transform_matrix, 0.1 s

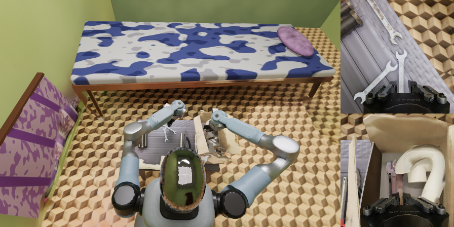R 527 -234 134, 24 4 -97, 2 -100 -4, 8. L 619 44 53, 11 17 -98, 84 -55 0, 23. Camera -116 40 1278, 57 0 -82, 2 -100 1
right matrix: 0.972 0.018 0.235 0.527 0.009 -0.999 0.042 -0.234 0.236 -0.039 -0.971 0.134; gripper: 0.008
left matrix: 0.536 0.837 0.111 0.619 0.819 -0.547 0.171 0.044 0.204 -0.001 -0.979 0.053; gripper: 0.023

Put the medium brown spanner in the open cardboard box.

right matrix: 0.972 0.017 0.236 0.527 0.007 -0.999 0.043 -0.234 0.237 -0.040 -0.971 0.135; gripper: 0.021
left matrix: 0.536 0.837 0.112 0.620 0.819 -0.547 0.171 0.048 0.204 0.000 -0.979 0.034; gripper: 0.024
